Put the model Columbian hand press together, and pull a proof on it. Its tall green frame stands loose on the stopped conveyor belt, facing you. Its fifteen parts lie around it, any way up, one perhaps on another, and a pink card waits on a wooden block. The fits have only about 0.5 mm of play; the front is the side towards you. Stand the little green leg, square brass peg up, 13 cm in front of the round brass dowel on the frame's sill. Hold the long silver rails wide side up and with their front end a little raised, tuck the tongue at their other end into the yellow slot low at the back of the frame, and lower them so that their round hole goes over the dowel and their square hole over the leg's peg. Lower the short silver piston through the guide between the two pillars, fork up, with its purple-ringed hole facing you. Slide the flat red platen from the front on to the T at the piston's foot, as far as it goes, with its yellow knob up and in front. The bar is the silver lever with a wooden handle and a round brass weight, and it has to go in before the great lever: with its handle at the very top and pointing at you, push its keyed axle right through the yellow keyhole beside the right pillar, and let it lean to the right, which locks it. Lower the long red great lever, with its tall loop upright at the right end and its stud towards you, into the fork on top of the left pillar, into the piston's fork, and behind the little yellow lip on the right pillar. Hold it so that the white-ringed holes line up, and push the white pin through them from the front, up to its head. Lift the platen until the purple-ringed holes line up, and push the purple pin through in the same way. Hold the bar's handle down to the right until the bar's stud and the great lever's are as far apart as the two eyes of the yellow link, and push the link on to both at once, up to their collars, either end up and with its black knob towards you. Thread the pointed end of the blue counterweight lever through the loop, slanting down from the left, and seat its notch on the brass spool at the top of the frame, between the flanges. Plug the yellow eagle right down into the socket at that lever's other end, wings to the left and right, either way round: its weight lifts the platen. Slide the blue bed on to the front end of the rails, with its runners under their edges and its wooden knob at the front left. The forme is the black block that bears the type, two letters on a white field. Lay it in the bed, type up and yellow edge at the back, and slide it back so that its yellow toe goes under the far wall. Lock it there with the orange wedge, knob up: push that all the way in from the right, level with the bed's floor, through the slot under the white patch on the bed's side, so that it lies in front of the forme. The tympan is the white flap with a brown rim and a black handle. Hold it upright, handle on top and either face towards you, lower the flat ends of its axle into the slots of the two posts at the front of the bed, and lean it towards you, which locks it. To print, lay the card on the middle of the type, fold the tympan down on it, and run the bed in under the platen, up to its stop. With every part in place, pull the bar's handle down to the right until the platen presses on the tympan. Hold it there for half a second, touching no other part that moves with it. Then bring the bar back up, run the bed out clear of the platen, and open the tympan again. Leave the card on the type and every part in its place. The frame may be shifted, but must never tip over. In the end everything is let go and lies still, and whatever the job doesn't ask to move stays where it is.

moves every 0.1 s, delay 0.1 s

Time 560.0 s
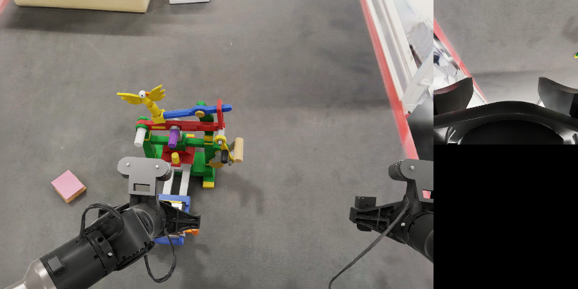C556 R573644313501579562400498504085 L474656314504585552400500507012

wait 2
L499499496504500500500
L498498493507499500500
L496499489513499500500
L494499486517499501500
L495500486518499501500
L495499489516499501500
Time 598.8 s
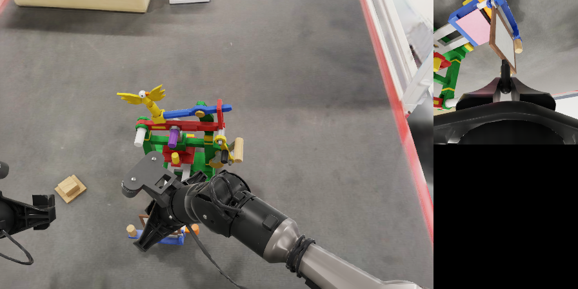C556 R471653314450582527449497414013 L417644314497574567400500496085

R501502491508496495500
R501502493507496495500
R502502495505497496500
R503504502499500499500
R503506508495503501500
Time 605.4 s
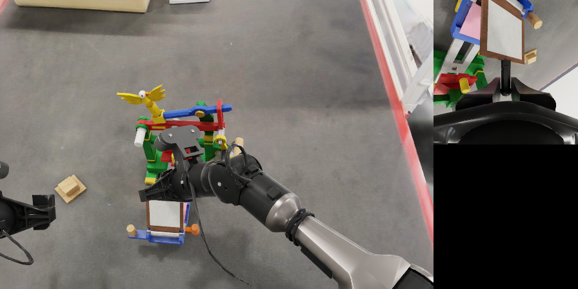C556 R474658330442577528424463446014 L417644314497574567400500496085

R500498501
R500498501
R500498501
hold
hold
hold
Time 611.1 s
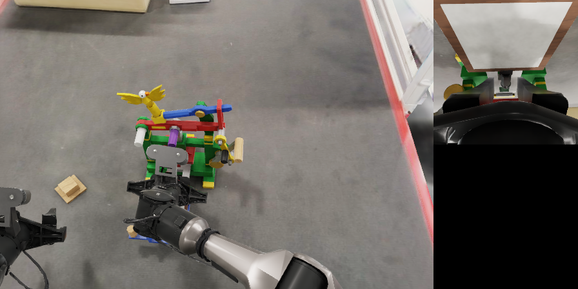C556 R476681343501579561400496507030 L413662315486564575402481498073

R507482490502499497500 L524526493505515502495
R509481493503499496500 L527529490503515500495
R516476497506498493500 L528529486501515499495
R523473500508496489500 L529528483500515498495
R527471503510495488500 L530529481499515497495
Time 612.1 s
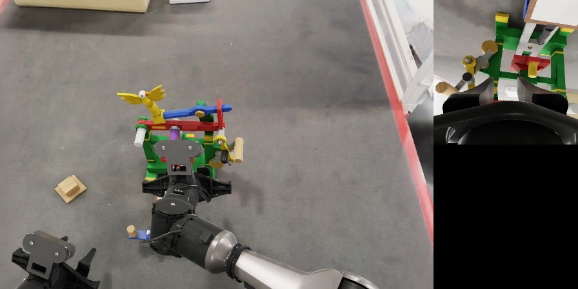C556 R490660340508568573401512500030 L432682305518561577407485534055

R533480514511502489500 L519508495498510495495
R536478515512502489500 L521507496498512495495
R535475517513502489495 L521502502500513495495
R532476518513502490495 L518497507501513495495
R528479517513502491495 L516492511502512495495
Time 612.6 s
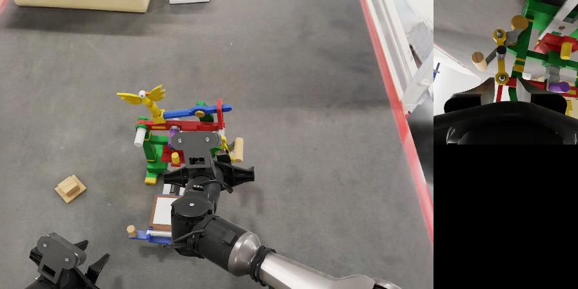C556 R502649344515554583403524502026 L440683305536560572415490551045

R522485515510502493495 L512492510502509496495
R513493511506502495495 L512493507502509495495
R507499508504502496495 L512495506501509495495
R504502506502501497495 L512495506501510495500
R504503505502501497495 L510495505501509495500
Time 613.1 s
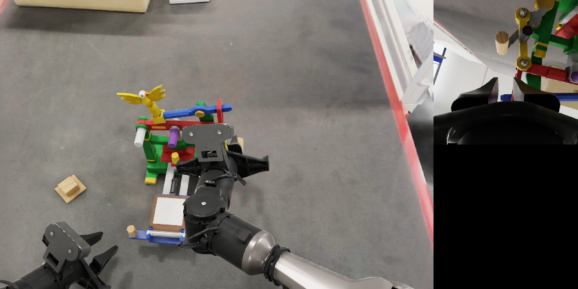C556 R506644346517548586404527504018 L446681308549556567423493563037

R504503505502501497495 L506496504501505496500
R504503505502502497500 L505496503500505496500
R504503505501502497500 L506495503500505495500
R503504504 L507494503500507494500
R502504503 L508494503500507492500
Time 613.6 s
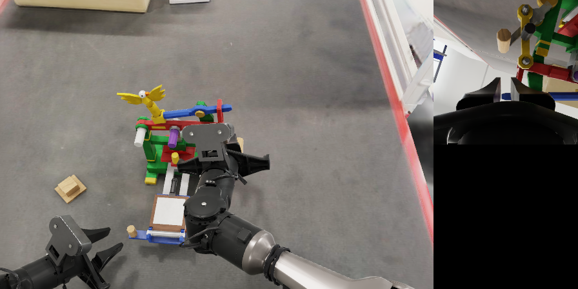C556 R507644347518546587404528505013 L449679309559553561431495572037

R502502501 L506495502500505493500
L503496501500502495500
L501497501500499497500
L500497502500498498500
L500497502500498498500
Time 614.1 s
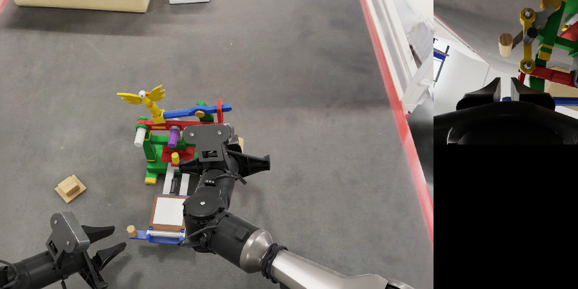C556 R507645347520546587405530506013 L451678309566551556436499577037

L499498502500498498500
L499498502500498498500
L500498501
hold
hold
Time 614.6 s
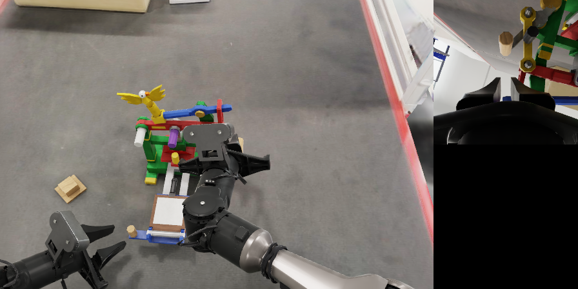C556 R508645347520546587405530506013 L451678310566550556435499576037

hold
hold
hold
L504503503
L507505506499500499500
L510508508
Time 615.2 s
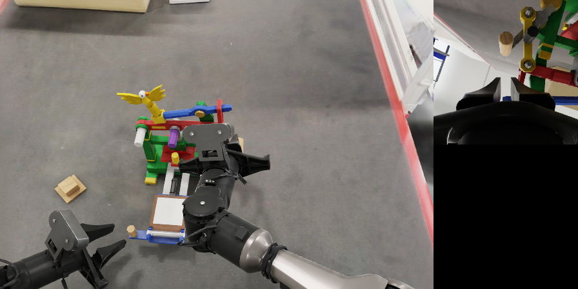C556 R508645347520546587405530506013 L451678310566549557435500576037

L510508509
L508507510
L506506509
L505505508
L506505507502501502500
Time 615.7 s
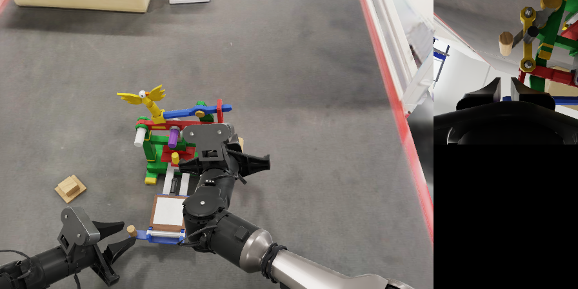C556 R508645347520546587405530506013 L455680313567549556434503575037

L506505507502501502500
L506504506502501503500
L504502505502501503500
L503500503502502503500
L501500502502502502500
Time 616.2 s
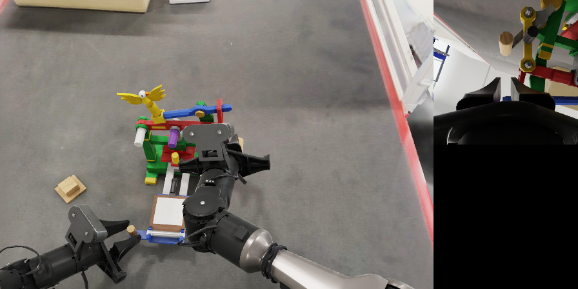C556 R508645347520546587405530506013 L457682315566549557433503574037

L501500502502502502500
L501499501502502502500
L502498501502502502500
L502498501502502502500
hold
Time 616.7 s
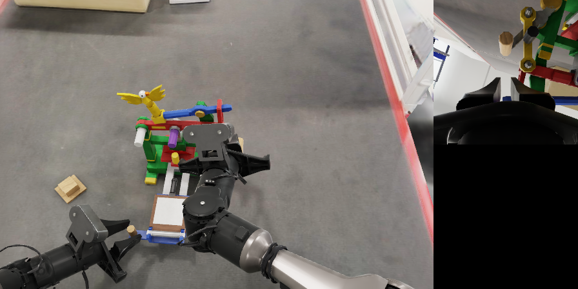C556 R508645347520546587405530506013 L457683315566549557433503575037

hold
hold
L500500500501500501463
L500499500501500500463
L500499500500500500480
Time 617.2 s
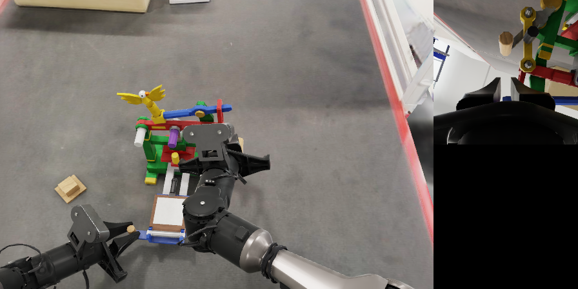C556 R508645347520546587405530506013 L457683315566549557434501575018

L500499500500500500485
L500499500500500499485
L500499500500500499485
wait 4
L501501504
L501503508498500500490
L501501517
L501500524499499500490
L501499528
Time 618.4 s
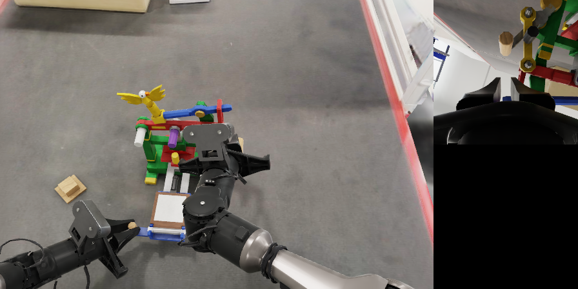C556 R508645347520546587405530506013 L458683318566550556435501576015

L501499530501499500490
L501498530
L501496530
L501495530501499500490
L501494531
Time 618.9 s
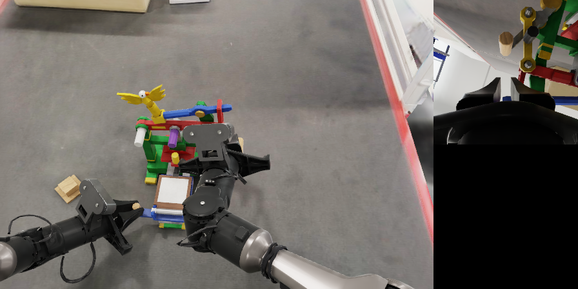C556 R508645347520546587405530506013 L458683330566549556435501576016

L500494531502498500490
L500492532503498500490
L500491532503498500490
L500490533503498500490
L500489533503498501490
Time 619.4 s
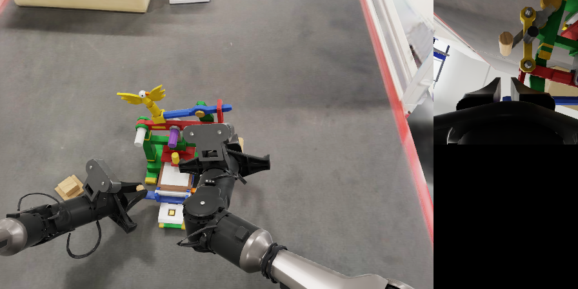C556 R508645347520546587405530506013 L459683340566549556435500576016

L499488531503497501490
L499488525503497500490
L499489521503497500490
L499490519503498500490
L498490518502498500490
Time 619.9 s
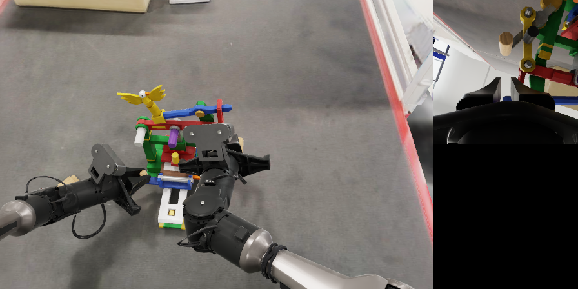C556 R508645347520546587405530506013 L460683349566549557435500576016

L498490514502498501490
L499493511
L499496510501498500490
L499497510
L500498510
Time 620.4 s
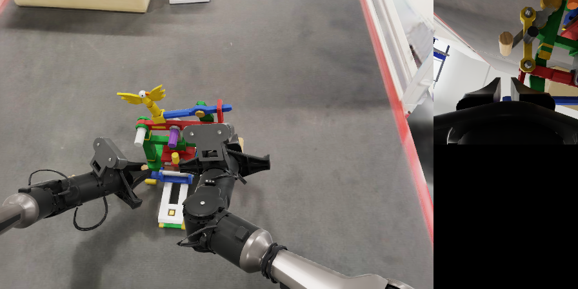C556 R508645347520546587405530506013 L460683352567549556435501576016

L500498509
L500498507
L500498505
L500498505
L500498505
L500498505
L500498505
L500498505
L500498505
R499506500500499501500 L500498505
R499513500500498502500 L500498505
R503521500499499501500 L500498505
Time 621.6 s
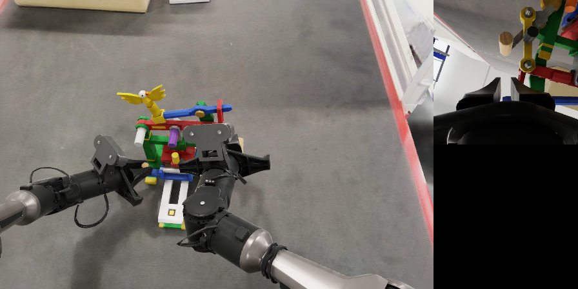C556 R507646347519546587405530506013 L460683353567548556435501576016

R506526499 L500498505
R511522499498501504500 L500498505
R514517498496502508500 L500498505
R518517498492503513500 L500498505
R521517498489503517500 L500498505
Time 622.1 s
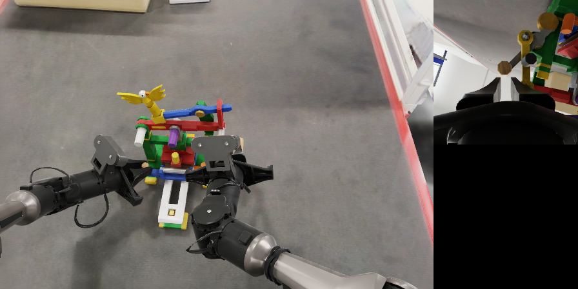C556 R510654347518549585404527505013 L460683353567548556435501576016

R520522498487502520500 L500498505
R519528498485502520500 L500498505
R514532497484501521500 L500498505
R508534497484500522500 L500498505
R501539497484498522500 L500498505
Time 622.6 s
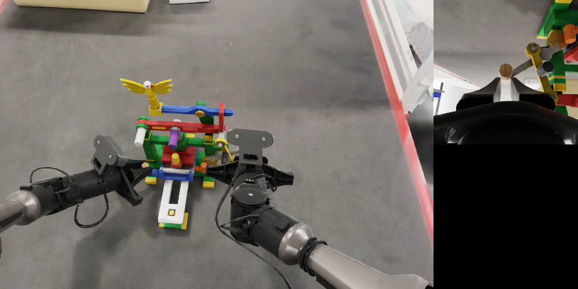C556 R520662347506566574400500507013 L460683353567548556435501576016

R495541498484497522500 L500498505
R491530498488497517500 L500498505
R486524499490496517500 L500498505
R482523500491496519500 L500498505
R481521501492496519500 L500498505
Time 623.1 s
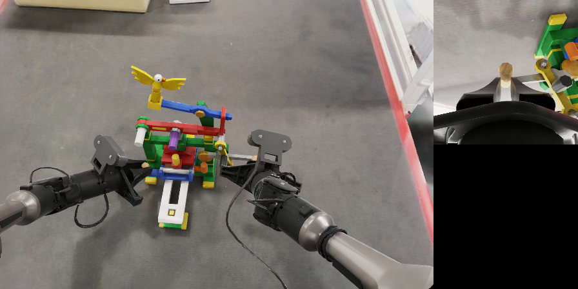C556 R522672347494576565402485508013 L460683353567548556435501576016

R479517501494496519500 L500498505
R478510503496497518500 L500498505
R477506505498497518500 L500498505
R479503506499498516500 L500498505
R480500507500498515500 L500498505
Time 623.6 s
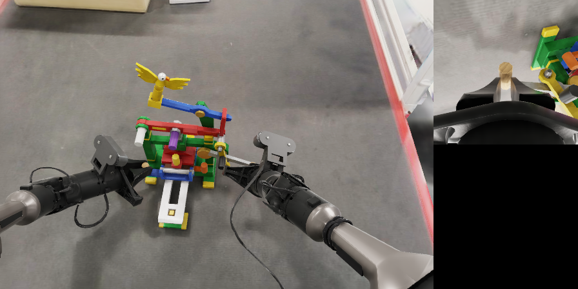C556 R521679348483580557404473509013 L460683353567548556435501576016

R483499505501498511500 L500498505
R486498504501498508500 L500498505
R488499503501499506500 L500498505
R490501502501500505500 L500498505
R492503500500501504500 L500498505
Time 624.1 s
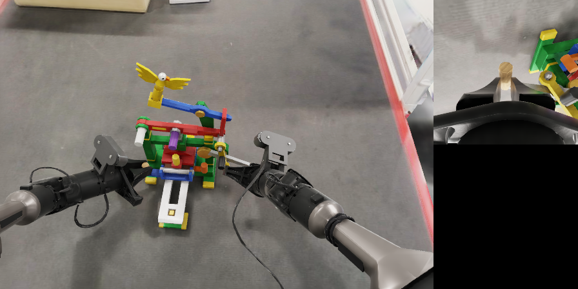C556 R521680348480581555404472507013 L460683353567548556435501576016

R494505499499501503500 L500498505
R495507498498501503500 L500498505
R495506498498501504500 L500498505
R495506498498501505500 L500498505
R495507498498501505500 L500498505
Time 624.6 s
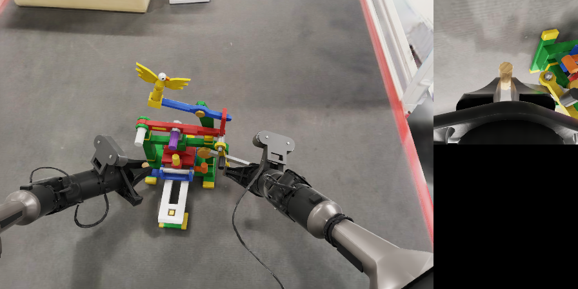C556 R521679348482581556404474506013 L460683353567548556435501576016

R495507498498501505500 L500498504
R495506499498502505500 L500498505
R495506499498502505500 L499498505
R495506499498502505500 L500498505
R496505499499501504500 L500498505
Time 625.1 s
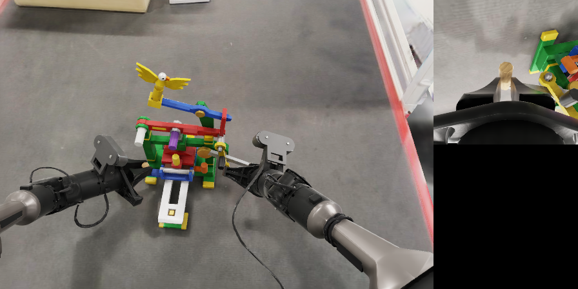C556 R521680348481581555404473506013 L460683353567548556435501576016

R496504499 L500498505
R496503499 L500498504
R497502499 L500498505
R497502499 L500498505
R498501499 L500498505
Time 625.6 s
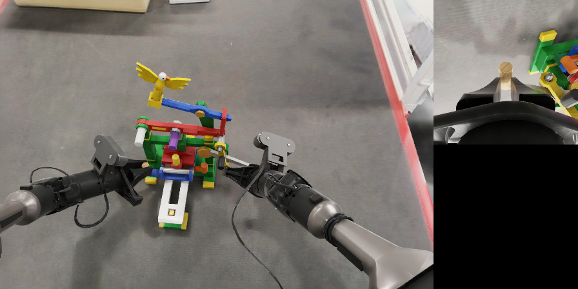C556 R520681348479581555405471507013 L460683353567548556435501576016

R498501500 L500498504
L499498505
L500498505
L500498505
L500498505
R501496497501500497500 L500498505
R502493494502500494500 L500498505
R506483495506502489500 L500498504
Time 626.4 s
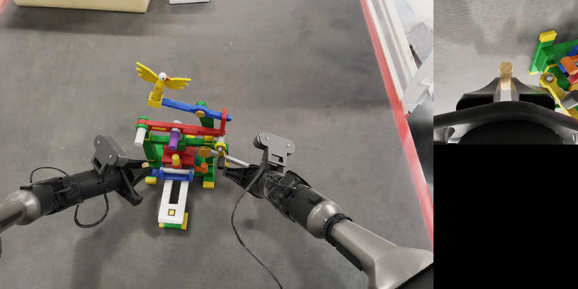C556 R520681348480581556404472507013 L460683353567548556435501576016

R510473496510503484500 L500498505
R514464498513504481500 L500498505
R516456501516505480500 L500498505
R513450504518505480500 L500498504
R511445506520506481500 L499498505
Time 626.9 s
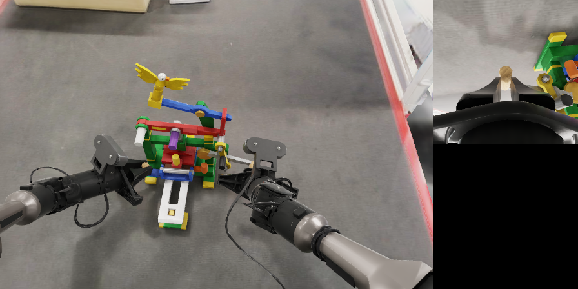C556 R521676345497578563401492506013 L460683353567548556435501576016

R507446507520505480500 L500498505
R504447508520505480500 L500498505
R500446508521504480500 L500498505
R497447507521504480500 L499498505
R493449506521503481500 L500498505
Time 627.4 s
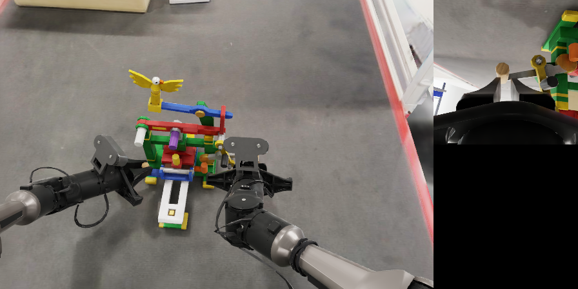C556 R518664345515564576401515506013 L460683353567548556435501576016

R491449505521502482500 L500498504
R489451504518501486500 L500498504
R489452504515501490500 L500498505
R493450505511502495500 L500498505
R497448505507502499500 L500499504
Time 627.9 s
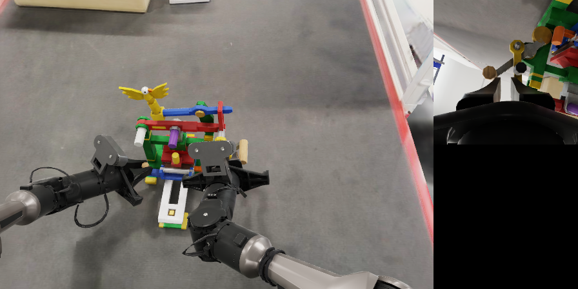C556 R507657346517551584404528502013 L460683353567548556435501576016

R506455505506504499500 L500498505
R513463504507505498500 L500498505
R516468504508506497500 L500498505
R517468504508506497500 L500498505
R517468504509506497500 L500498505
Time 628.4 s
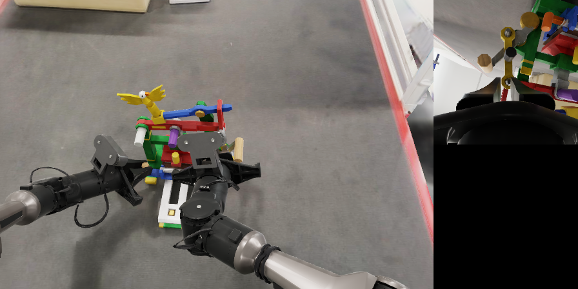C556 R503653346514553584404527500013 L460683353567548556435501576016

R517468504509505497500 L500498505
R515472503508505497500 L499498504
R511477502506504498500 L500498505
R508486501503502499500 L500498505
R504494501 L500498505
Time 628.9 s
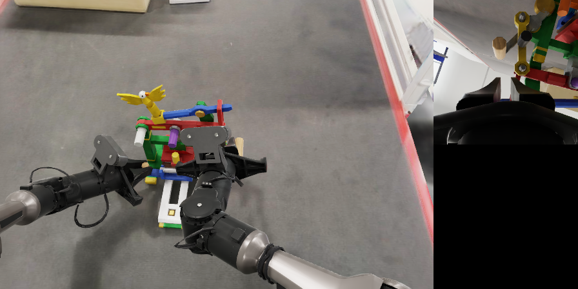C556 R506645347519546586405529506013 L460683353567548556435501576016

R502499501 L500498504
R501501501 L500498505
R501502501 L500498505
L500498504
L500498505
L500498505
L500498504
L500498504
L499500499500499501490
L499501493499499500490
L498502484
L498504476
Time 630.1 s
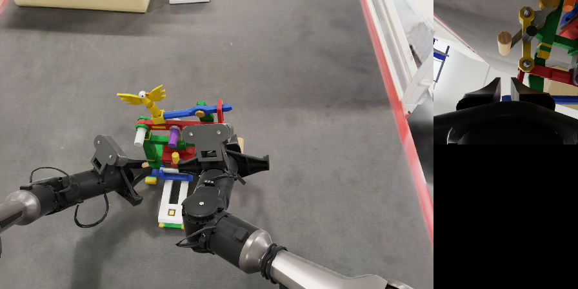C556 R507645347520546586405529506013 L460683353567548556435501576016

L498504470498500500490
L499505468
L499506468
L499507467
L500507466498500500490
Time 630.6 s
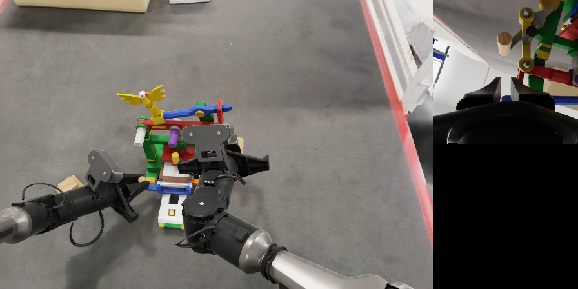C556 R507645347520546586405530506013 L459683343568548556435502576016

L500508466
L500508466
L500508466497501501490
L500508465497502501490
L501509465497502501490
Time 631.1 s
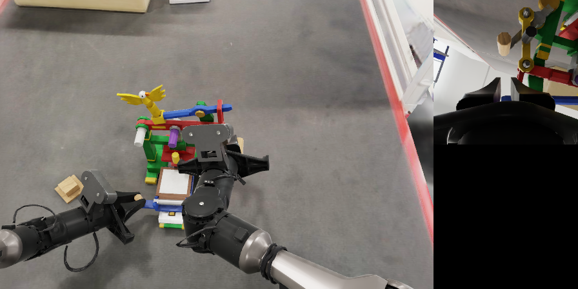C556 R507645347519546586405530506013 L459683332568547556435503576016

L501509465497501501490
L501508468
L501507474
L501506478498501501490
L500505480
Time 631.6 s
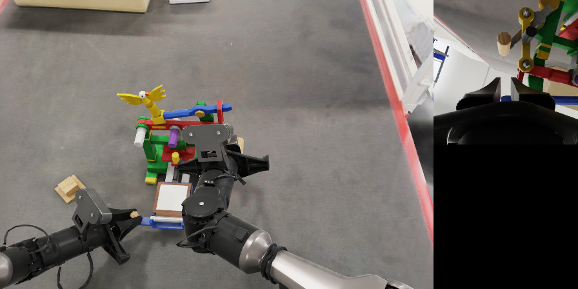C556 R507645347519546586405530506013 L458683323568548556435504576015

L500505481499501501490
L500504483
L500504486
L499501487501500501490
L498499487502500502490
